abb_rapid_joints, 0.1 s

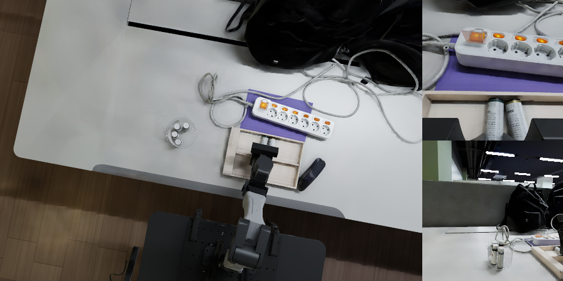R joints -7 109 43 29 -2 -5, 425 -49 26, 80 -7 -60, -4 -100 5, 21. Camera 326 114 1508, 7 2 -100, 18 -98 -1
MoveAbsJ [-6.7,108.7,43.0,28.7,-1.7,-4.9], vmax, fine, tool0;
g_MoveTo 20.6;

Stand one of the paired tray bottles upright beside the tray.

MoveAbsJ [-6.7,108.6,43.3,28.5,-1.7,-4.8], vmax, fine, tool0;
g_MoveTo 11.9;
